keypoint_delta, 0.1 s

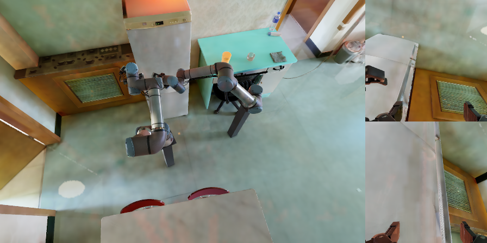R -264 1354 1159, -63 55 54, -65 0 -76, 88. L -381 1173 975, -21 89 40, -91 -2 -42, 88. Camera 1579, 0 88 47, 100 0 0

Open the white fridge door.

R455555488487487502492488497
